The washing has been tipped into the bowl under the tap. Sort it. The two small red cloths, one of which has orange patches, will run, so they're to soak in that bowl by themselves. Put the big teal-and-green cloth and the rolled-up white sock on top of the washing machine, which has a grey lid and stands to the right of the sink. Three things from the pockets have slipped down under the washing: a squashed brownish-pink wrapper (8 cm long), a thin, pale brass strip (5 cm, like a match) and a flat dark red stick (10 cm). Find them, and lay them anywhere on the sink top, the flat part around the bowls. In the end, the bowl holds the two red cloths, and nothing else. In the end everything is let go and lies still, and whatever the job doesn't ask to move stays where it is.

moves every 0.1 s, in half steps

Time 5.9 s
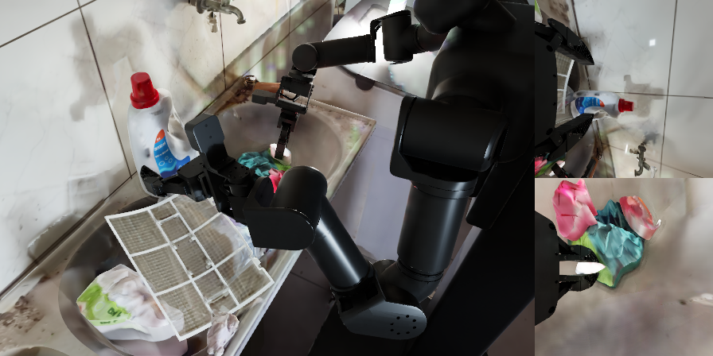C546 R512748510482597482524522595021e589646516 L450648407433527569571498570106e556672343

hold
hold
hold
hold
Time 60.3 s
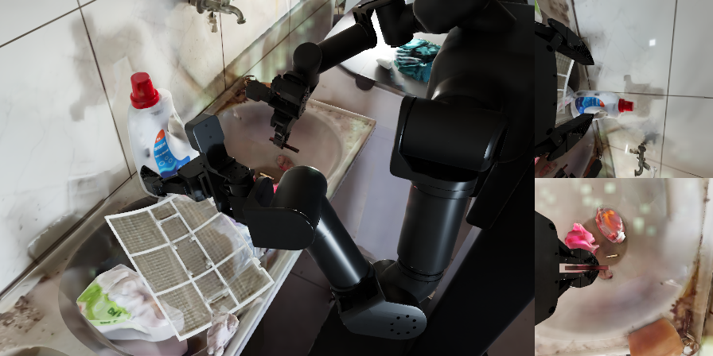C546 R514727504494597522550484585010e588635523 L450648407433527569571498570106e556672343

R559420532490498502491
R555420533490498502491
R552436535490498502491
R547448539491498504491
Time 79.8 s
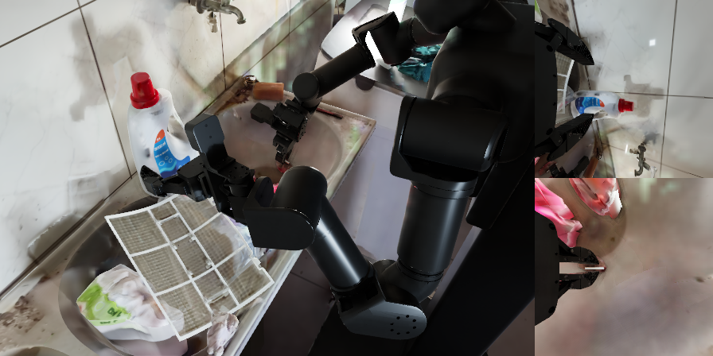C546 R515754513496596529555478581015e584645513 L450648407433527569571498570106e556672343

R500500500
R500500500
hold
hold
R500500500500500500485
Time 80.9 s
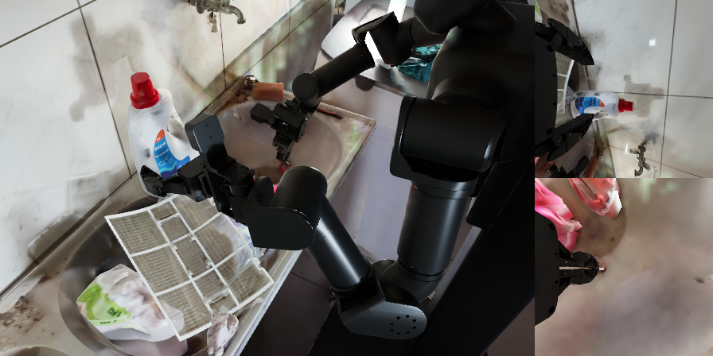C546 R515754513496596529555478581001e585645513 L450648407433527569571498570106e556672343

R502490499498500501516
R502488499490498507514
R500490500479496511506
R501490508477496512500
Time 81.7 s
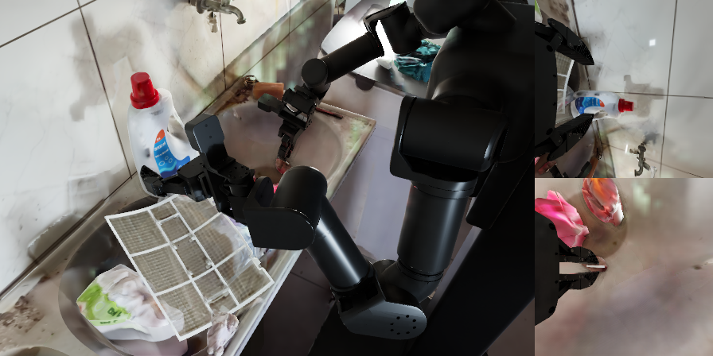C546 R516752514486598511553498585016e592642521 L450648407433527569571498570106e556672343

R497496499
R497496499
R497498499
hold
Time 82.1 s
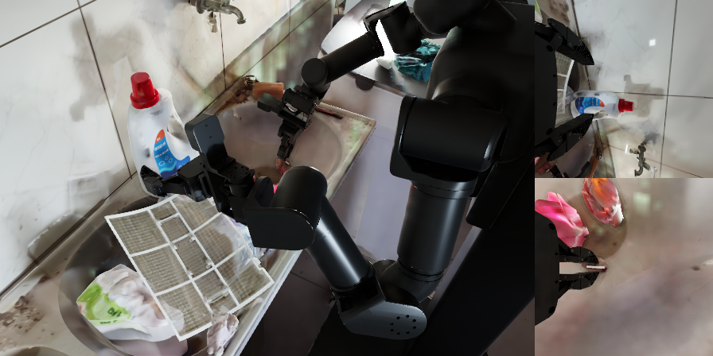C546 R515752513486598511553498585016e592642521 L450648407433527569571498570106e556672343

hold
R498502501
R496506502501502502500
R496510500
R498512496500504500500
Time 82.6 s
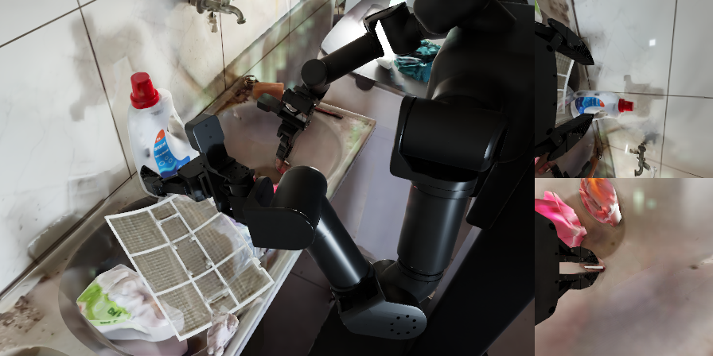C546 R514753514485598512554498584016e592642521 L450648407433527569571498570106e556672343

R501510497
R502508499
R500508500
R499508498
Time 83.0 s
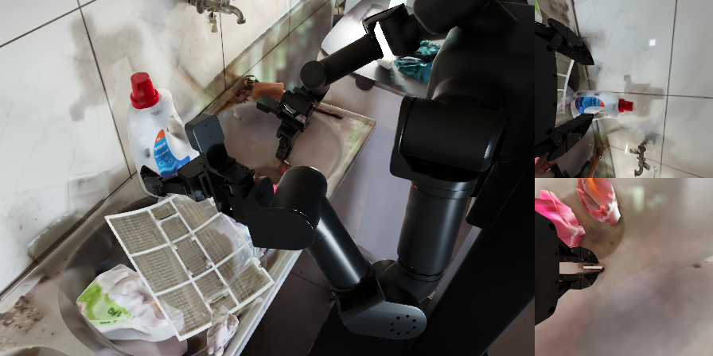C546 R514754514485598512555498584016e591643520 L450648407433527569571498570106e556672343

R501508497
R504508498
R504508498
R504508498
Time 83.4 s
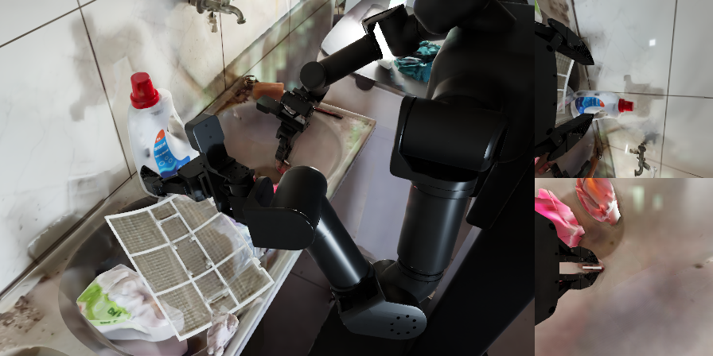C546 R514754514485598512555498584016e591643519 L450648407433527569571498570106e556672343

R502508499
R502508499
R502508499
R504508498
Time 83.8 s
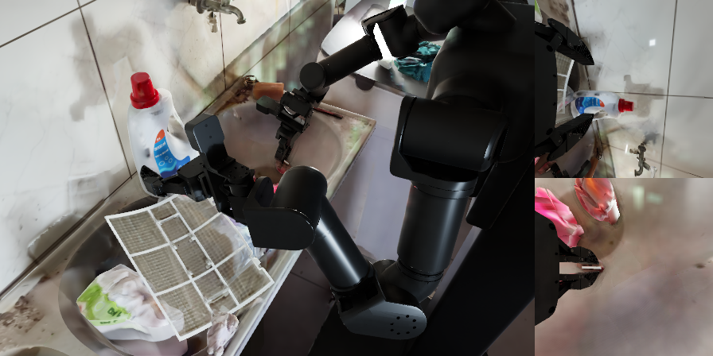C546 R514755514485598512555499583016e590643519 L450648407433527569571498570106e556672343

R504508498
R504508498
R500500500
hold
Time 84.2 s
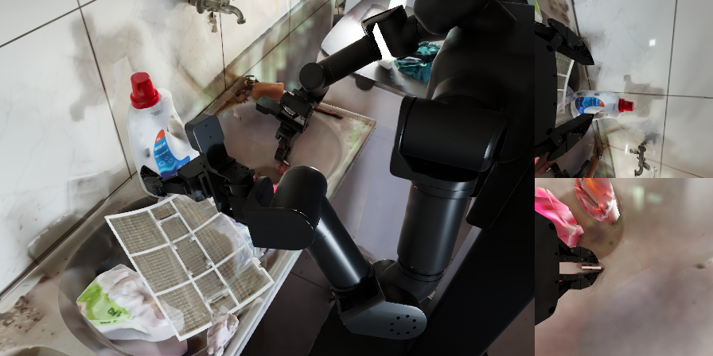C546 R514755514485598512555499584016e590643519 L450648407433527569571498570106e556672343

hold
hold
R500504500
R500504500
R500504500500500500484
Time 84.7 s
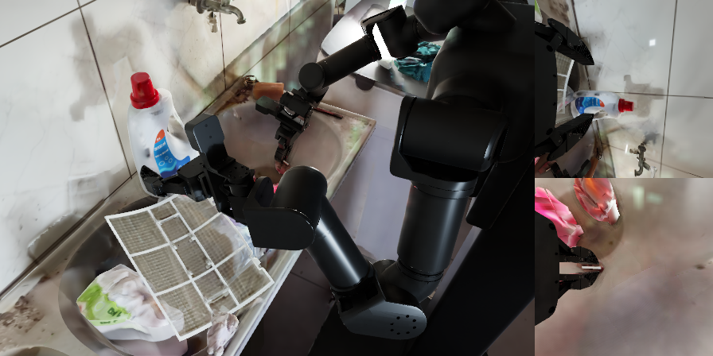C546 R513755514485598512555498584013e590643518 L450648407433527569571498570106e556672343

R502504499500500500484
R503504501500500500490
hold
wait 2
R505456496
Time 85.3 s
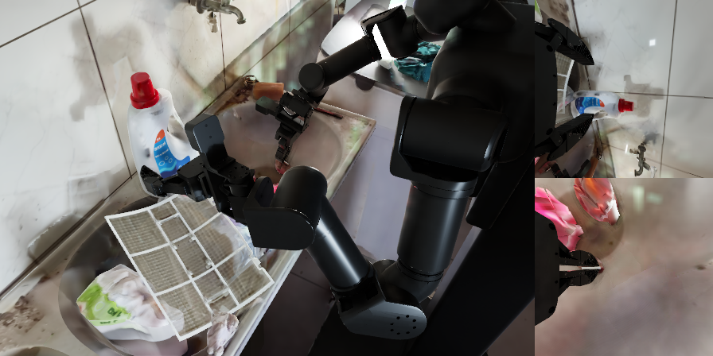C546 R514754514486598512555498583004e591643519 L450648407433527569571498570106e556672343

R507410491
R505380491
R511378491
R535394496497498499496
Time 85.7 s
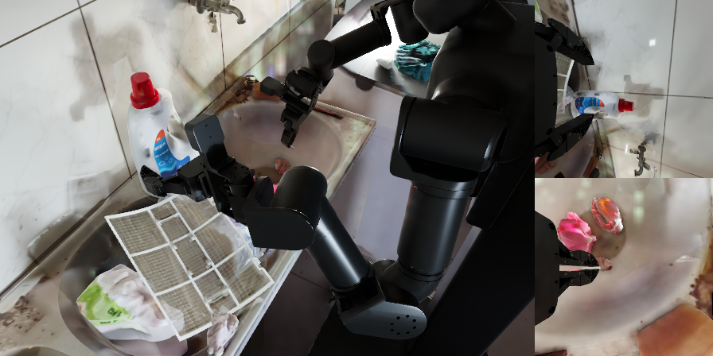C546 R519734512487599511555498583004e599637528 L450648407433527569571498570106e556672343

R550406501494496496496e559474536
R555418507496496495496e561474531
R557428506495496498496
R558438504496496495496
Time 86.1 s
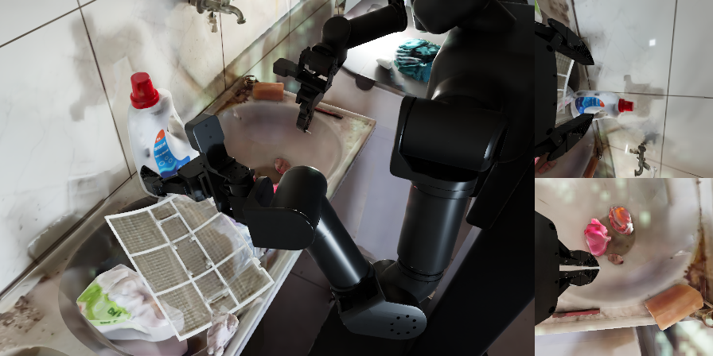C546 R531719513491599507553499585004e611631534 L450648407433527569571498570106e556672343

R556440509498496494496
R553448508497496497496
R555456512497496497496
R559468512
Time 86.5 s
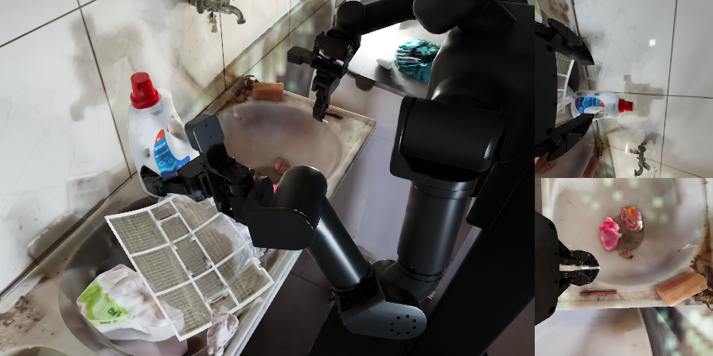C546 R543710515494600504552499586004e620625538 L450648407433527569571498570106e556672343

R559472512498498496496
R565482510496498495496
R566490511497496497496
R570496512497498497496
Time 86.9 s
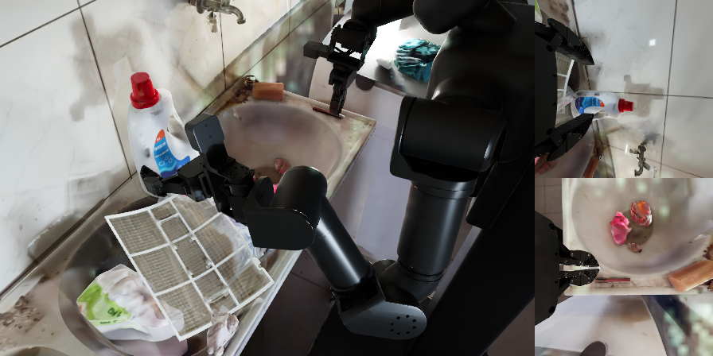C546 R556708517497600502550500586004e631619539 L450648407433527569571498570106e556672343

R569498510498498496496
R540498507
R534504503498498496496
R536510504
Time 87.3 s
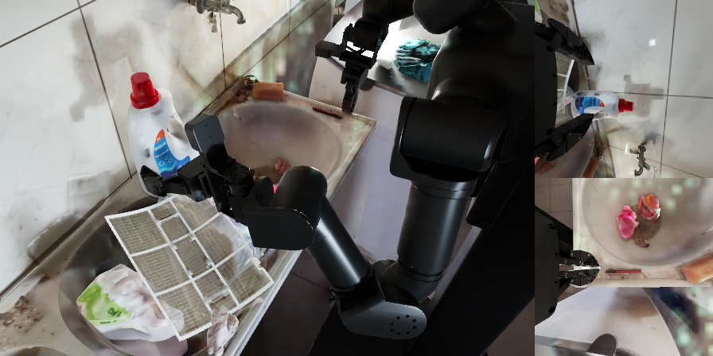C546 R565708519499600501550499587004e637616539 L450648407433527569571498570106e556672343

R542512506497498497496
R524506501
R509512501
R504518500
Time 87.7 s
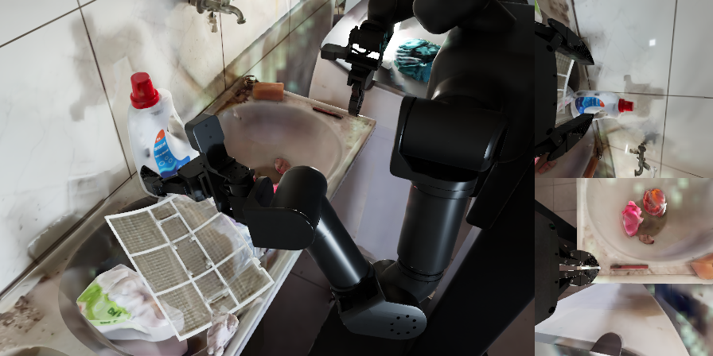C546 R570711519500600500549500587004e640615538 L450648407433527569571498570106e556672343

R506520498
R504516498
R501514497
R500514500
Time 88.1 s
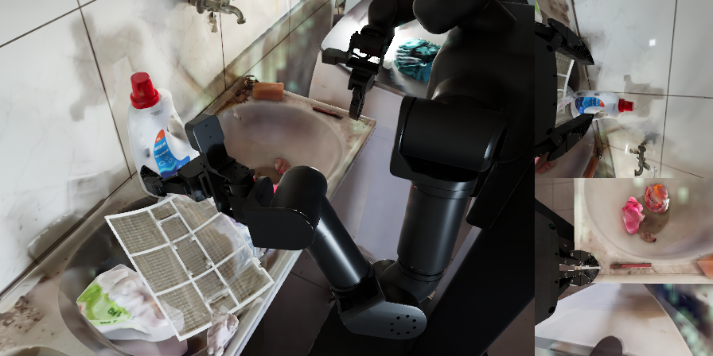C546 R571714519500600500549500587004e640615538 L450648407433527569571498570106e556672343

R501514497
R501512497
R499506498
hold
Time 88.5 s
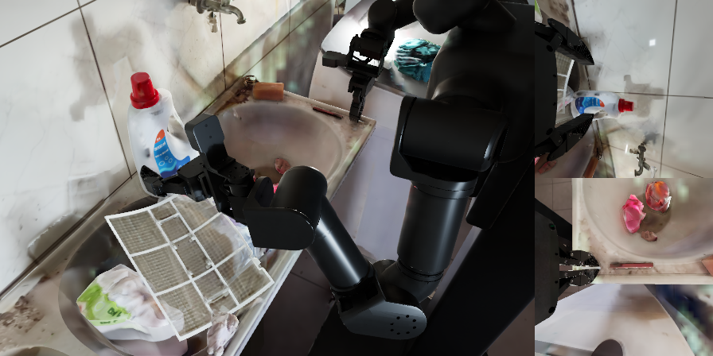C546 R571717519500600500549500587004e640616538 L450648407433527569571498570106e556672343

hold
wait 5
R499502498
R499504498
R500506500
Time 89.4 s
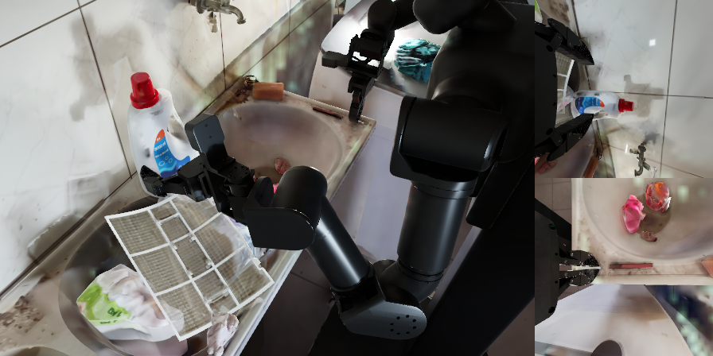C546 R571717519500600500549500587004e640616538 L450648407433527569571498570106e556672343

R502506499
R502506499
R502508499
R502508499
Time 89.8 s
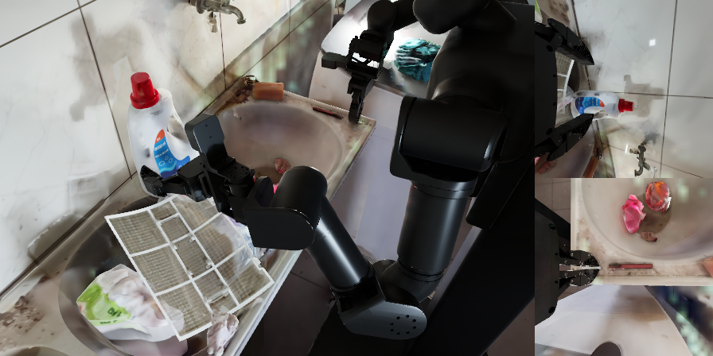C546 R571718519500600500549500587004e640617538 L450648407433527569571498570106e556672343

R502508499
R500500500
hold
R500498500
hold
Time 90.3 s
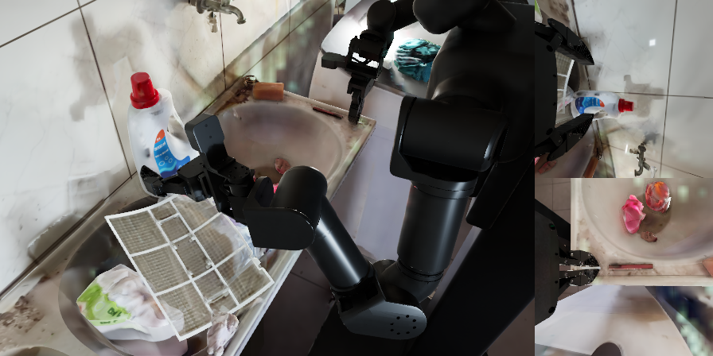C546 R570717519500600499549501587004e639617538 L450648407433527569571498570106e556672343

R501498502500500500514
R503500501500500500508
R501500502500500500506
hold
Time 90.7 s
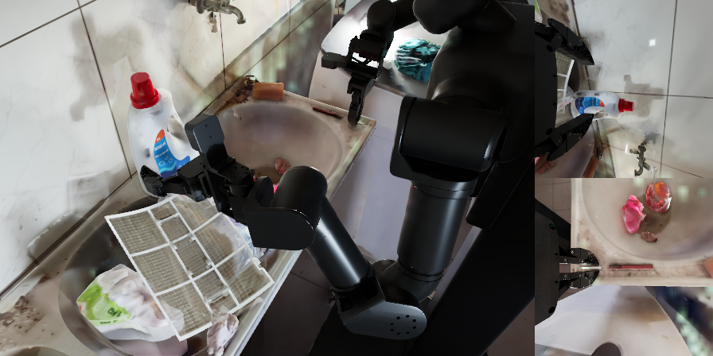C546 R570717519500600499549501587012e639617538 L450648407433527569571498570106e556672343

hold
hold
R490462496500500500540
R477426488502500499540
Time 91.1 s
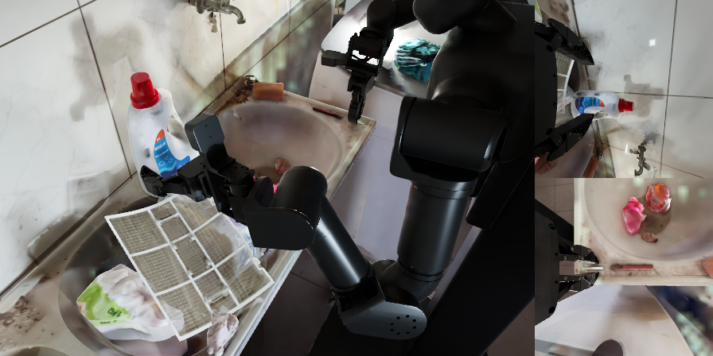C546 R570713518501600499549500587030e638617538 L450648407433527569571498570106e556672343

R450450484507504501540
R435496480512510502525
R431522471508512499514
R436526471506510498506
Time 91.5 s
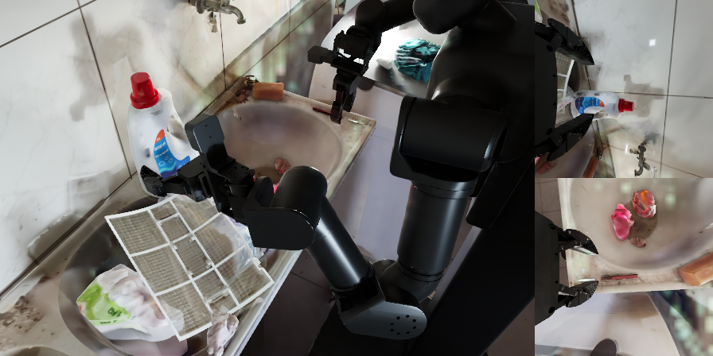C546 R559710516501600506554495584062e631620539 L450648407433527569571498570106e556672343

R437526474507510497500
R435524475508510499500
R433524474508508499500
R434524478508508499500
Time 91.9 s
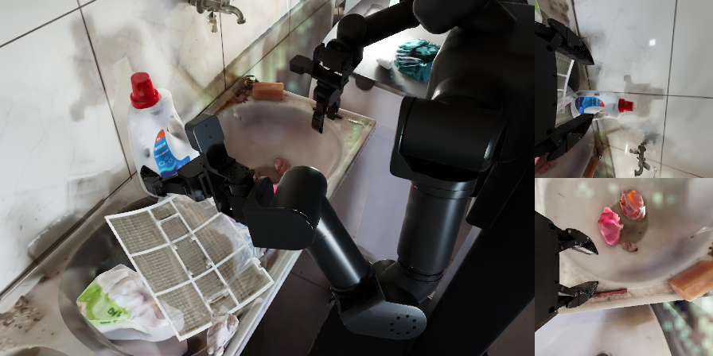C546 R545716511503599512561489579063e616629535 L450648407433527569571498570106e556672343

R433524476508510499500e422518481
R436524477507510497500e420510480
R434522478509508496500
R435524480510510498500
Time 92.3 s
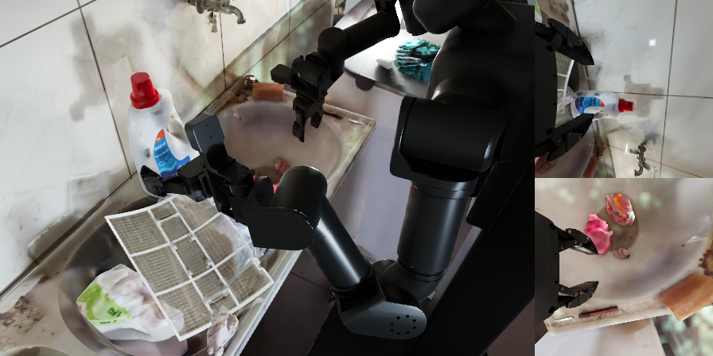C546 R531721506506598517566483573063e601633530 L450648407433527569571498570106e556672343

R435524475510510498500
R436524477509510496500e418498461
R437530479510512498500e417492457
R437532490514514498500
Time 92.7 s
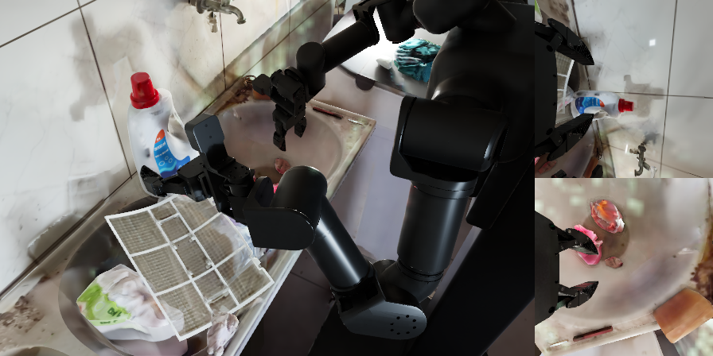C546 R520725503509597522571478567063e587634523 L450648407433527569571498570106e556672343

R456550495510510498500
R470562502506506498500
R494566511505506496500e470510465
R505556511506504498500e478506474
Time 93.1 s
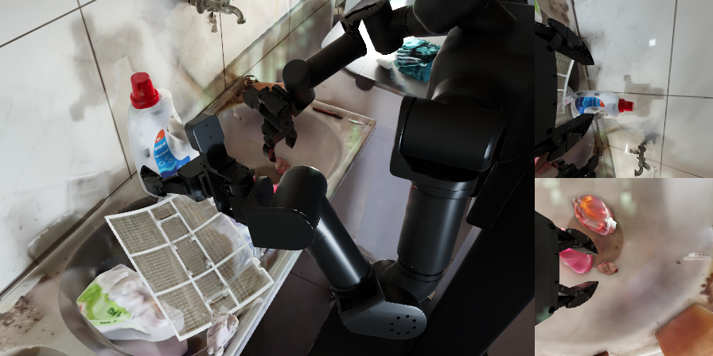C546 R513737503511596527575474561063e577637513 L450648407433527569571498570106e556672343

R506542515506502498500
R503524507
R503522503502502499500
R503524503
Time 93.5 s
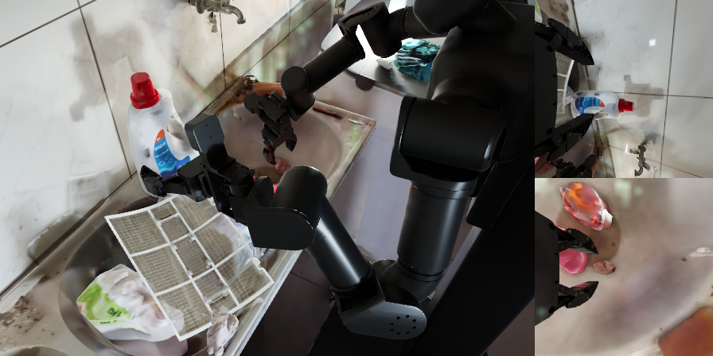C546 R513743505512595529576472559063e576638511 L450648407433527569571498570106e556672343

R506524504
R505520502
R505518502502502499500
R504518500e490498491
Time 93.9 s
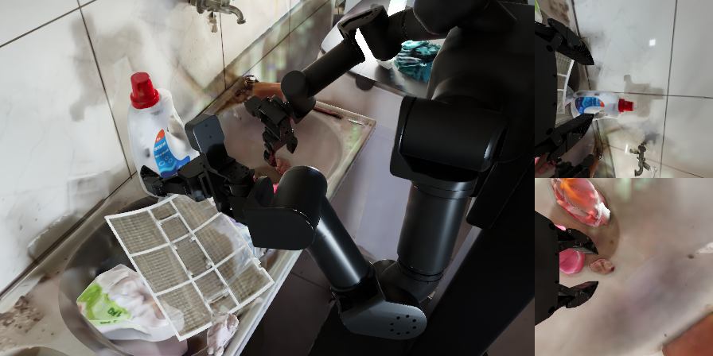C546 R514746506513595529576472558063e575640510 L450648407433527569571498570106e556672343

R504518500e490496491
R500512506
R500508504
R501504497
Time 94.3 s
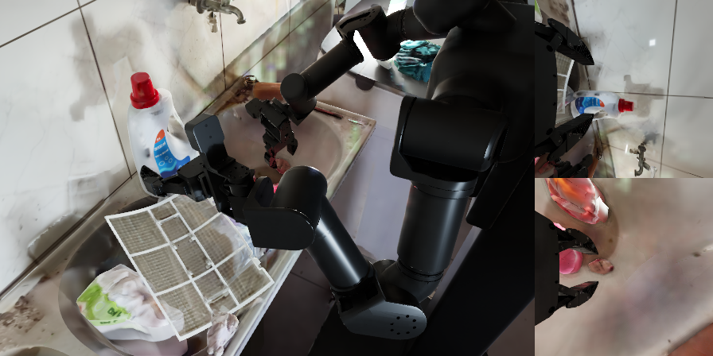C546 R515748507513595530576472558063e574639509 L450648407433527569571498570106e556672343

R502502495
R502502495
R501502497
R501502497
R501502497
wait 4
R501506502
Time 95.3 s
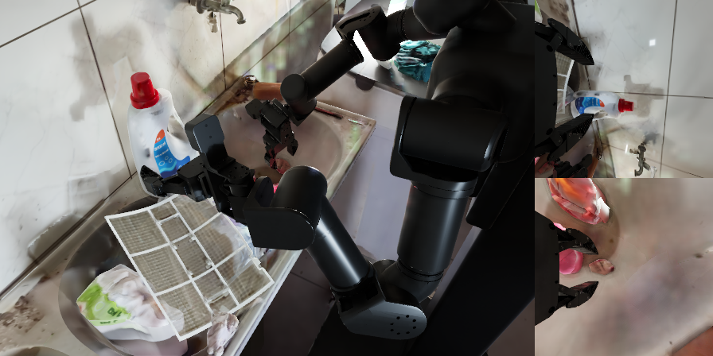C546 R515749507513595529576472558063e574639508 L450648407433527569571498570106e556672343

R501512502
R501512502
R501512502
R500512504501502502500
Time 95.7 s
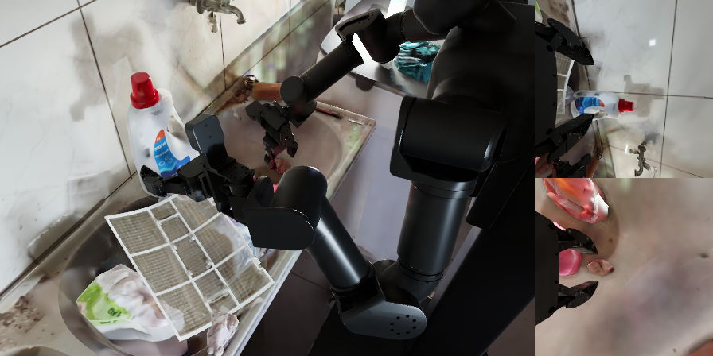C546 R515751507513595529577472558063e574640507 L450648407433527569571498570106e556672343

R502510504
R502512504
R500514504
R502512504
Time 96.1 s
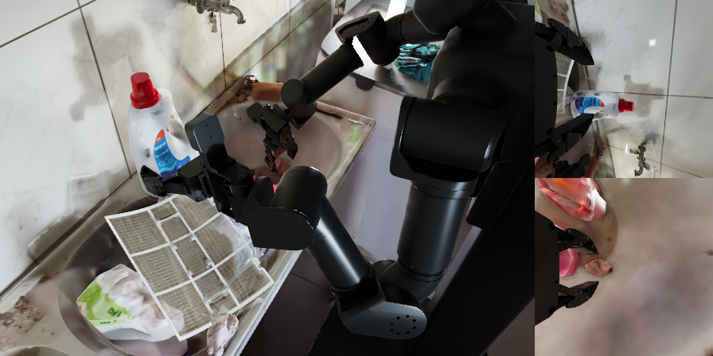C546 R515753508512595529577472557063e574641506 L450648407433527569571498570106e556672343

R502510504
R502512504
R502510504
R502512504
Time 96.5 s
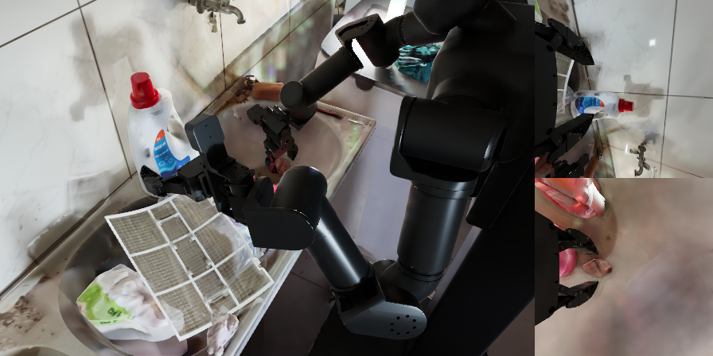C546 R515756509512595530577472557063e573642504 L450648407433527569571498570106e556672343

R500514504
R502512504
R502510504501502502500
R502512504
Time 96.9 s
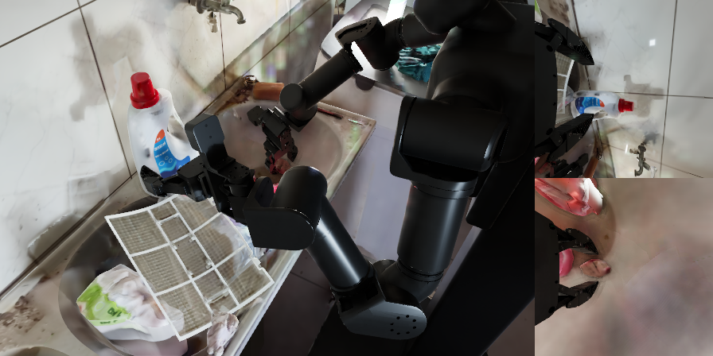C546 R515758509512595530578473557063e573643503 L450648407433527569571498570106e556672343

R501512502
R501508502
R501506502
R502506504
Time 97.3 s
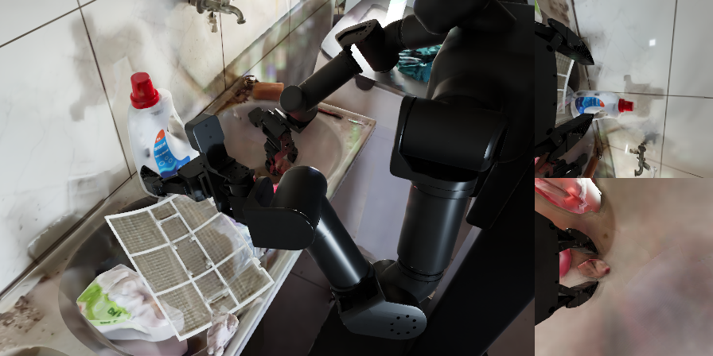C546 R515760510512595530578473556063e573644502 L450648407433527569571498570106e556672343

R501506502
R501506502
R503506501
R500500500
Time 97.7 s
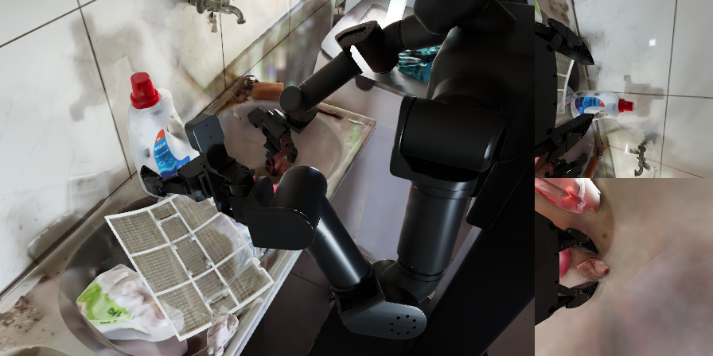C546 R515760510512595530578473556064e572644501 L450648407433527569571498570106e556672343

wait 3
R500498500
R499494498
R499494498500500500460
R498494501501500502460
R497496503501502502460
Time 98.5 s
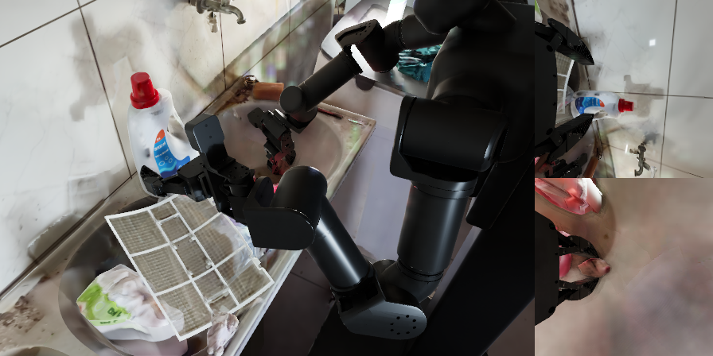C546 R515759509511595530578473557046e573644501 L450648407433527569571498570106e556672343

R499498503500502500460
R499498503500500500460
R498498501500500500460
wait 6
R498486494
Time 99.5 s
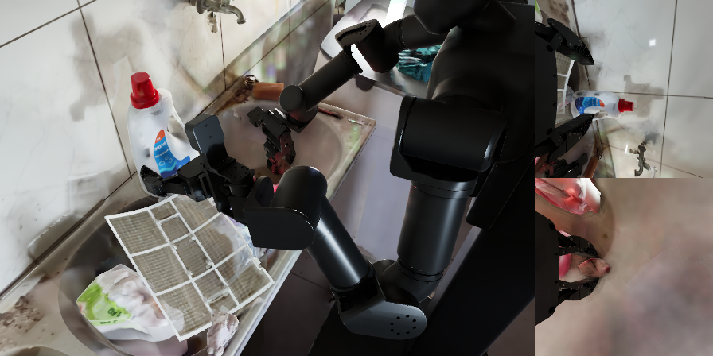C546 R515759510512595530578472556046e573644502 L450648407433527569571498570106e556672343

R496472491
R495480493
R497494499
hold
